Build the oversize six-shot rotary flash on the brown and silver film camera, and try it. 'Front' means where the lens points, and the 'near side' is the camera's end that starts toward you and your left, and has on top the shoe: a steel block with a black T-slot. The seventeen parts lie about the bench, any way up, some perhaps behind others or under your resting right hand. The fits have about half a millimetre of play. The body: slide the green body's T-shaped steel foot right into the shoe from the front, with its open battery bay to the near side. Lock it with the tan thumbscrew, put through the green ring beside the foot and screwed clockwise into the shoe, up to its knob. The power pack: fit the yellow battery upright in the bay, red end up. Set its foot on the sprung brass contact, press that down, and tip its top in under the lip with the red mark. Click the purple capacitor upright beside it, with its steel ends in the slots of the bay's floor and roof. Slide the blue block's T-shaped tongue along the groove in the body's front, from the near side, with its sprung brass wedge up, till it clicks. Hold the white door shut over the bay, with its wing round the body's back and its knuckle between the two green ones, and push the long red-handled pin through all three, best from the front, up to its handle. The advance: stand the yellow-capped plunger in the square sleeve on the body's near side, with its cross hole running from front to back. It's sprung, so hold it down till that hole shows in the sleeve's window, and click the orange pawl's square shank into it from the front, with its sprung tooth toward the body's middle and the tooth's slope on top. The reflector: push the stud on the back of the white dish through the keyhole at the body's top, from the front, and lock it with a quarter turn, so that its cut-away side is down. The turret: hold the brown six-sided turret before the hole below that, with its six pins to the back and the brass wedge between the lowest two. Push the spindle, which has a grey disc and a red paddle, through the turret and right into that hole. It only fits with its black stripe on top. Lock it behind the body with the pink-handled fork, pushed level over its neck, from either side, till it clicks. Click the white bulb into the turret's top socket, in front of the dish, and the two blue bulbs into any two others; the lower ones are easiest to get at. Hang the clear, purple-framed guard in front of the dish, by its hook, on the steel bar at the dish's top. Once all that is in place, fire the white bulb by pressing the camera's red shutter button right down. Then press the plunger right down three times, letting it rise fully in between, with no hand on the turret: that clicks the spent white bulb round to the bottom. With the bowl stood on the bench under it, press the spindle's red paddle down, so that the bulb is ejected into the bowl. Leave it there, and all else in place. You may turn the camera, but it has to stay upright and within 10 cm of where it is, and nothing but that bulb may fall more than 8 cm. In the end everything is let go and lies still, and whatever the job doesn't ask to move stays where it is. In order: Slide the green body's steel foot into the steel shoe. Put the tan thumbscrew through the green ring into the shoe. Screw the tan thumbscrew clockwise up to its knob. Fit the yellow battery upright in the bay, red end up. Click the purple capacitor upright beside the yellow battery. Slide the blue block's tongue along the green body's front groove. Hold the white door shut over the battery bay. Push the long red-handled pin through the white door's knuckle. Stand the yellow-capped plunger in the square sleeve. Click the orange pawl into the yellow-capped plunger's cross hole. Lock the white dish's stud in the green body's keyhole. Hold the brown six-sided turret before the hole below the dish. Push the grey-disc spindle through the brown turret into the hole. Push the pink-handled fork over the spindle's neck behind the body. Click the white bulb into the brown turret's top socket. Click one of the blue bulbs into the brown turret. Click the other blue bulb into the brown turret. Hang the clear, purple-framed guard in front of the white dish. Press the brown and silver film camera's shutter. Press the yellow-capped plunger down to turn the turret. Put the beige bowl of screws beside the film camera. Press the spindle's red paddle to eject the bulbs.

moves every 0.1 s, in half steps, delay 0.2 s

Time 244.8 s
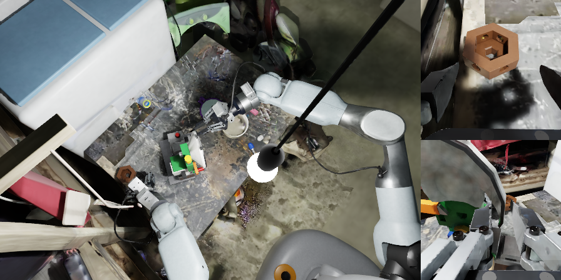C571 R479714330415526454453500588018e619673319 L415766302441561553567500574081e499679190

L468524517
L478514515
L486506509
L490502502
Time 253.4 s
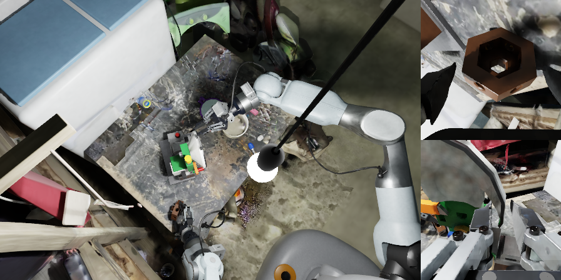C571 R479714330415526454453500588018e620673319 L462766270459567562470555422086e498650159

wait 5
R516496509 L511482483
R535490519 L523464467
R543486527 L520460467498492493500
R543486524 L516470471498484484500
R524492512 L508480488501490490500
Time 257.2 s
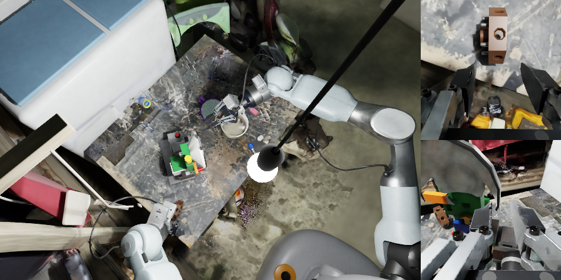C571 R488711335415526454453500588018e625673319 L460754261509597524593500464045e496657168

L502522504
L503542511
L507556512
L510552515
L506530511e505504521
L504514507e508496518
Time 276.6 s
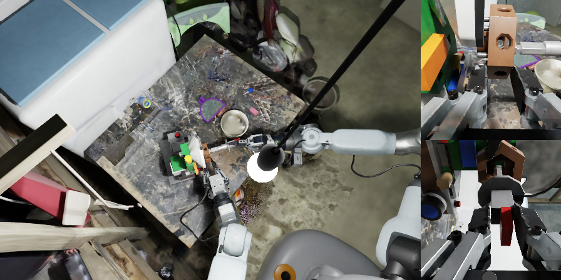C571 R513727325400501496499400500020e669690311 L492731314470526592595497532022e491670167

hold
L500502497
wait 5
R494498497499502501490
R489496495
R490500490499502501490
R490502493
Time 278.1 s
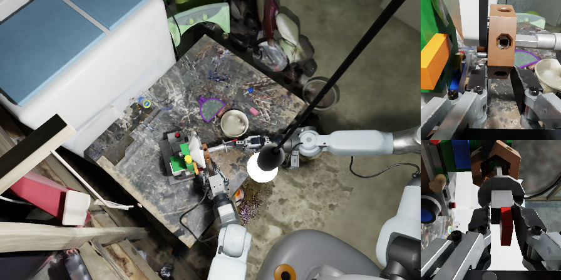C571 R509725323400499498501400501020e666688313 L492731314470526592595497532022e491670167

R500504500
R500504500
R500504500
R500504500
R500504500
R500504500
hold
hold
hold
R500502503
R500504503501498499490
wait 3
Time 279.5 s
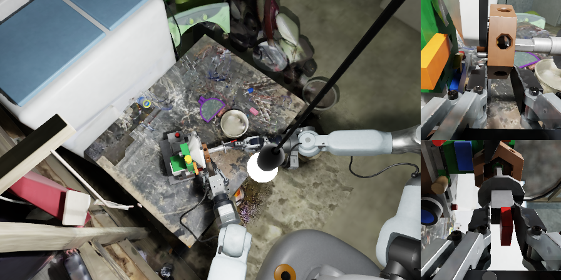C571 R509726323400500497500400501020e665687313 L492731314470526592595497532022e491670167

hold
R489498498
R477498495
R471500492
R471500492
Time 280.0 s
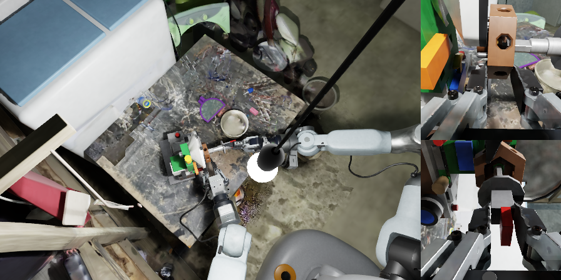C571 R507726323400500497500400500020e663686314 L492731314470526592595497532022e491670167

R474500492
R479498494
R483500495
R489498498
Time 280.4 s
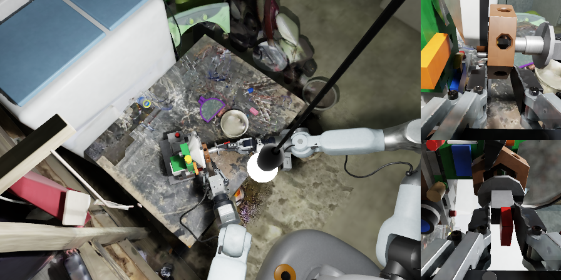C571 R502726321400500497500400500020e657684316 L492731314470526592595497532022e491670167

R490500499
R489500498
R484498496
R484498496
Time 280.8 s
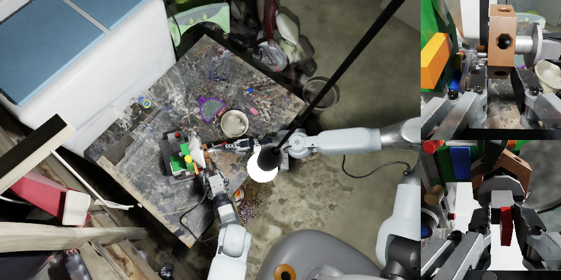C571 R500726321400500497500400500020e654682317 L492731314470526592595497532022e491670167

R491498497
hold
hold
hold
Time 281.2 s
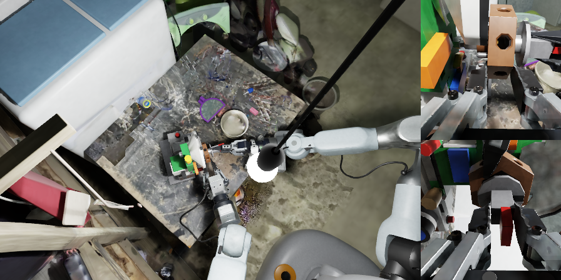C571 R498726320400500497500400500020e652682317 L492731314470527592595497532022e491670167

hold
R499498501499502499490
hold
hold
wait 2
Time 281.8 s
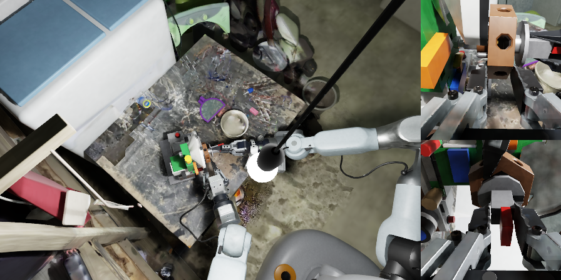C571 R498726320400501497499400501020e652682317 L492731314470527592595497532022e491670167

hold
R499500501
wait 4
L500502500500502500514
L500502500500502500508
L497502497499500499506
L496504499
hold
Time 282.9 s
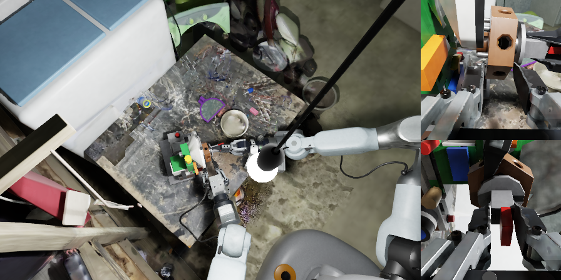C571 R498726320400501498499400501020e652682317 L492731314471526592595497531029e491670166

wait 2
L504498481
L509494470
L512492467
L508498480
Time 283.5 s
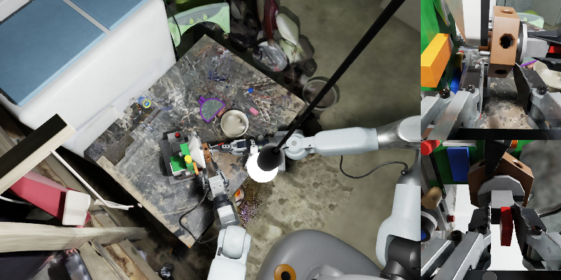C571 R498726320400501498499400501020e652682318 L492730311471527592595497531029e491669165

L505498483
L504498481
L505498483
L505498483
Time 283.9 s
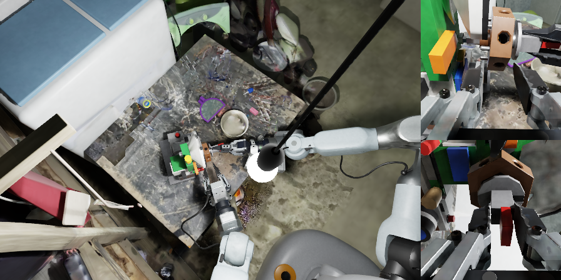C571 R498726320400501498499400501020e652682318 L494729307471527592595497531029e490667161

L504498484
L504498484
L504500484
L501500490
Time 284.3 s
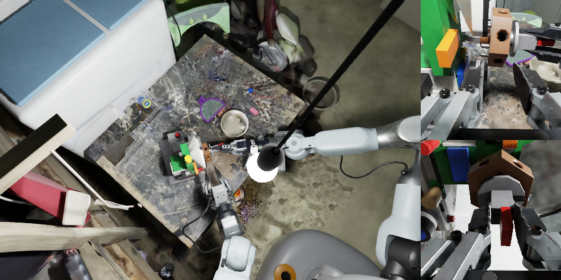C571 R498726320400501498499400501020e652682318 L495728305471527592595497531029e490667159

L498502496
hold
hold
hold
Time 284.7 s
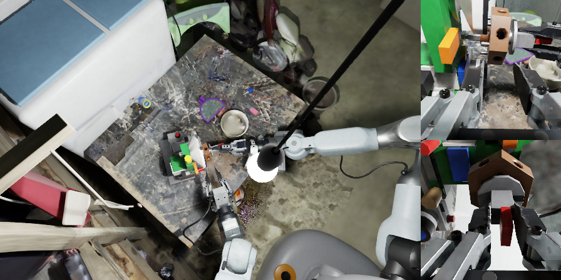C571 R498726320400501498499400501020e652681318 L495728304471527592595497531029e490666158

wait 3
R497500497
R493498496
R489498495
R487498496
R487500496
R487500496
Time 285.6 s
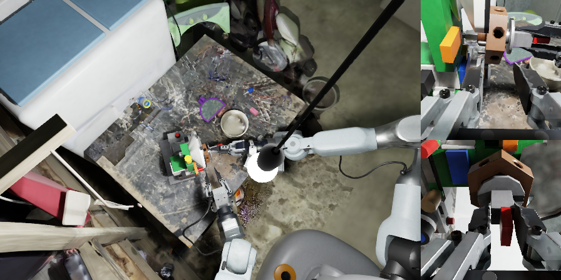C571 R496726319400501498499400501020e650681318 L495728303471527592595497531029e490666158

R487500496
R489500495
R493500496
hold
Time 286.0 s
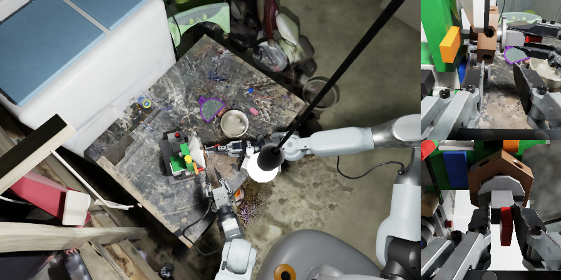C571 R493726319400501498499400501020e647680318 L495728303471527592595497531029e490666158

hold
hold
R491500497
R484500496
R481500494
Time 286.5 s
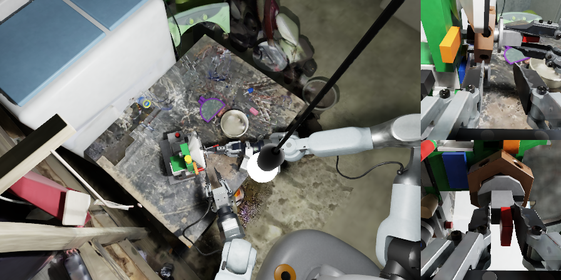C571 R493726318400501498499400501020e646680319 L495728303471527592595497531029e490666158

R484500493
R487500496
R489500498
R487500496
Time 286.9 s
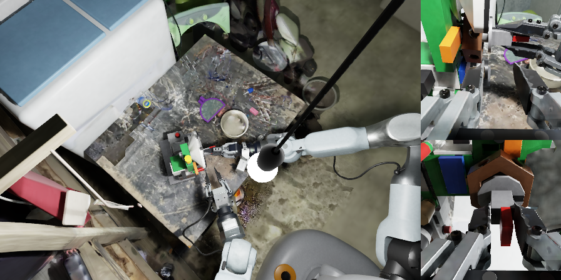C571 R489726317400501498499400501020e643679319 L495728303471527592595497531029e490666158

R487500496
R494500497
R494500497
R496500499
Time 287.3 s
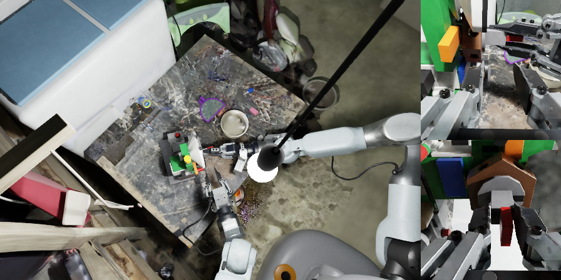C571 R488726317400500498500400501020e641679319 L495728303471527592595497531029e490666158

R496500499
R496500499
R496500499
R496500499
R496500499
R496500499
R496500499
R496500499
R496500499
R496500499
R496500499500500500515
R496500499500500500515
R497500497500500500513
R500500500500500500505
R500500500
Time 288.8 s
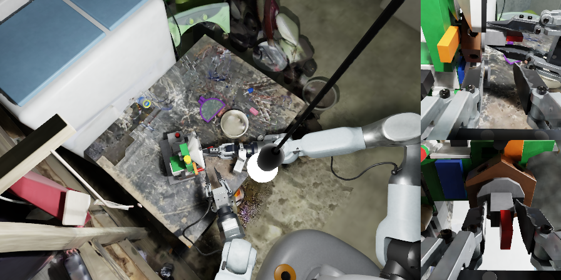C571 R487726317400500498500400501032e640679319 L495728303471527592595497531029e490666158

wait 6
R527500503
R554498504
R564504516503498491500
R560506524507492484500
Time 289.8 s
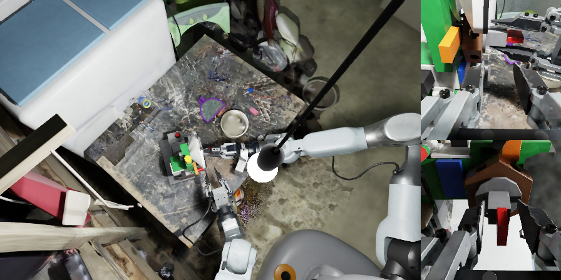C571 R492726317400500497500400501032e646680318 L495728303471527592595497531029e490666158

R555500544511488480508
R553504558513486474508
R550504566515486473506
R547504566515486473500
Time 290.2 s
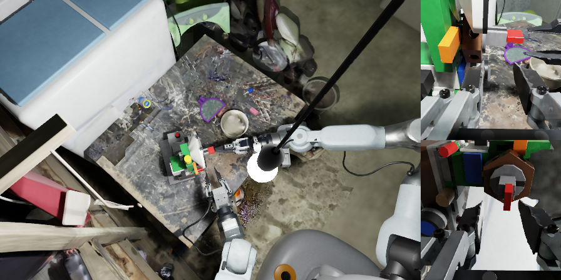C571 R503728322402517487484402493038e658682315 L495728303471527592595497531029e490666158

R545510566516488471500
R543512565519488471500
R542514561519488471500
R540516562519490471500
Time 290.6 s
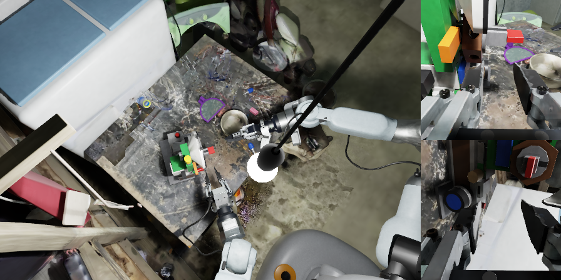C571 R513731333410539479465409479040e661680314 L495728303471527592595497531029e490666158

R537518557519492474500e473456499
R534518548516494477500e453402489
R532520541515494478500
R537522546516496477500
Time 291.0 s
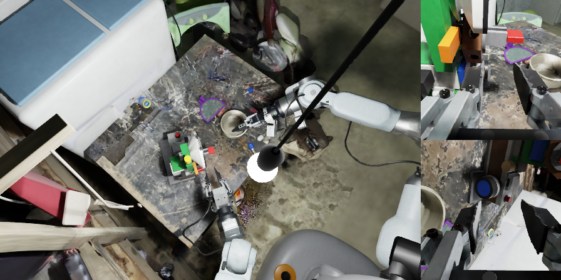C571 R520735342421558478451420464040e649664311 L495728303471527592595497531029e490666158

R547534555520496470500e341346436
R553540558522494465500e328384432
R554542562526496464500
R557546562526496464500e413476467
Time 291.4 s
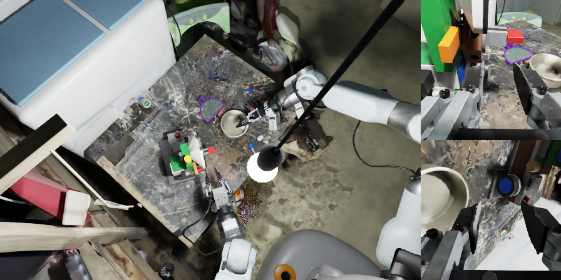C571 R525738349432571481442433454040e629643304 L495728303471527592595497531029e490666158

R550542555524496468500e430490475
R544538552524496468500
R544540552524498468500
R543540551525498471500
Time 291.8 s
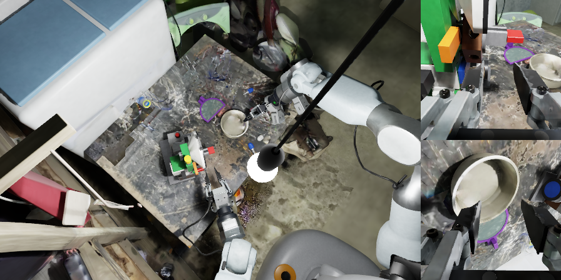C571 R535747360452587493431457442040e609636296 L495728303471527592595497531029e490666158

R540538545523500472500e431504474
R537536540520500475500e430506473
R531530532516500480500
R520518519508502488500
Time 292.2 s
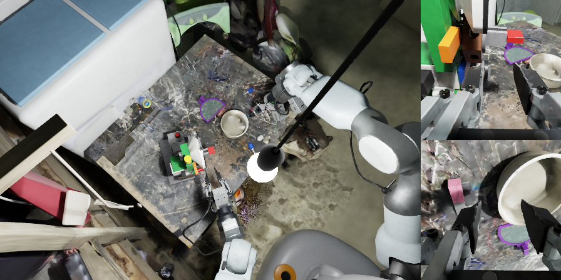C571 R542754368469595508425481436040e599636293 L495728303471527592595497531029e490666158

R516514515507502493500
R518516516508500491500
R519518515508500491500e471508490
R516516512507500493500e471508490
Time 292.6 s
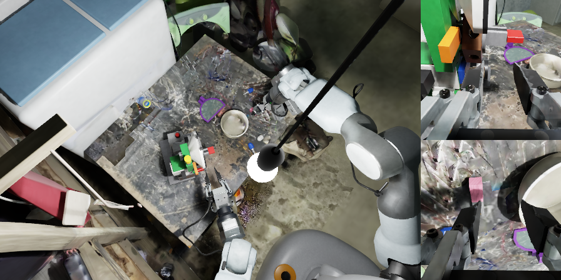C571 R545757372476596514424490436040e593637290 L495728303471527592595497531029e490666158

R516514512505502491500
R514514511505502491500
R514512511505500494500
R513510512505500494500
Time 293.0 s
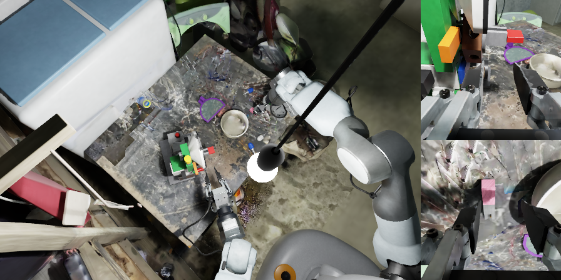C571 R547760374481597518424498435040e589639289 L495728303471527592595497531029e490666158

R513508509504502496500
R506506503
R506502503
R506502503
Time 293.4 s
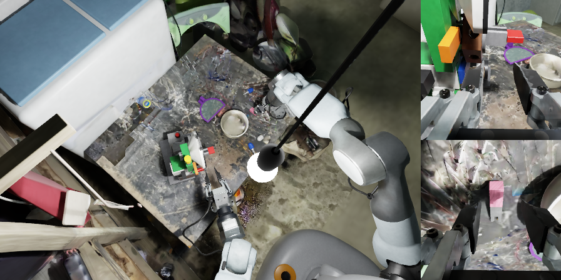C571 R548761375483596520424500435040e587639289 L495728303471527592595497531029e490666158

R506500503
R506500503
R506500503
R504500504
R504500504
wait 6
R499522504
R495542509499498499500
R493558507
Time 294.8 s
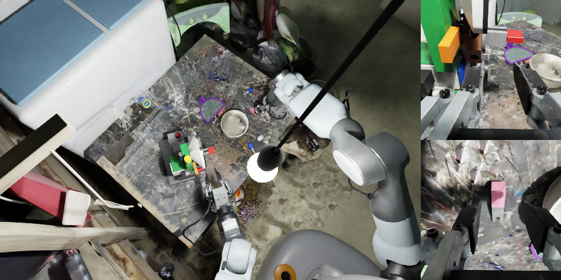C571 R548763376484596521423501436040e586642290 L495728303471527592595497531029e490666158

R489554509497498500500
R493532504
R496516504
R492508503
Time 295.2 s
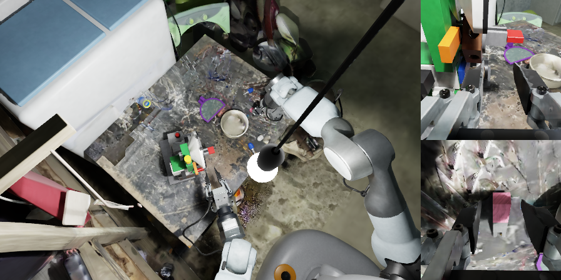C571 R548772377484597519424500435040e585646293 L495728303471527592595497531029e490666158

R494508500
R497504500
R497500500500498500460
R499500499500498500460
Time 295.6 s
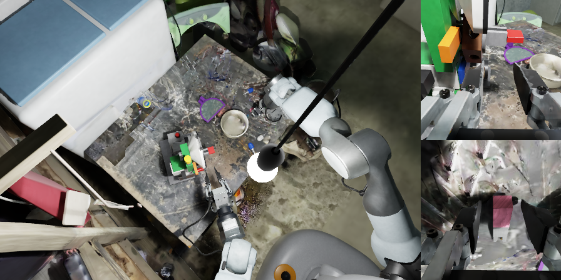C571 R547773378484597519424500435040e584648294 L495728303471527592595497531029e490666158

R499500499500500500470
R499500499500500500484
R499502499500500500484
R499502499500500500484
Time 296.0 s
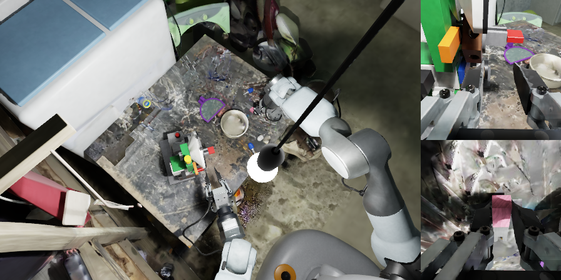C571 R547773378484597519424500435017e584647294 L495728303471527592595497531029e490666158

R497488497
R498478496
R499458499
R500446497
R499462499
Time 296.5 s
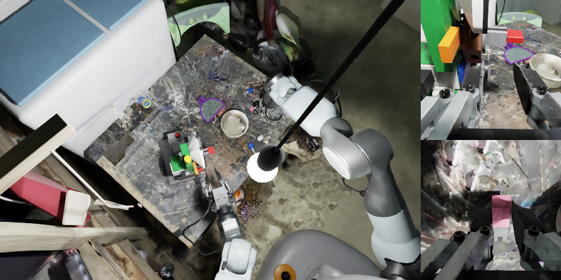C571 R547769378484597519424500435017e585646293 L495728303471527592595497531029e490666158

R497486500
hold
hold
hold
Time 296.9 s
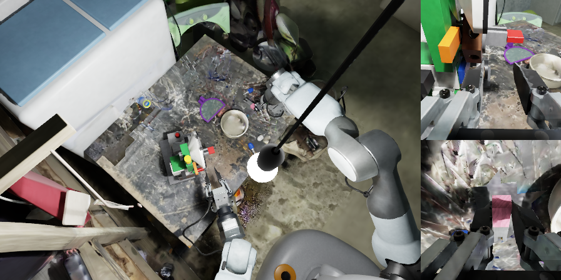C571 R547764378484597519424500435017e587640289 L495728303471527592595497531029e491665158

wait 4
R495472465506502514490 L534476507
R488444431512504525490 L568450515
R485444414509508522490 L551454493
R483466421505510515490 L502480460
R478474430503510514490e548450463 L467500442
R484484455503506508490e555466491 L486500465
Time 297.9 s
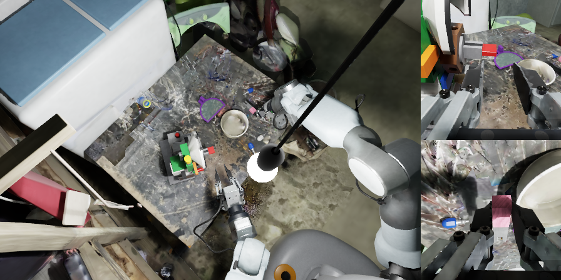C571 R543754365470591528421493439017e593629281 L501721301471527592595497531029e492662157

R479486450500510508490 L479506467
R471486440502514510490 L468512459
R465482426502514510490e532470472 L449516446
R483492451500508506490e545484501 L473510467
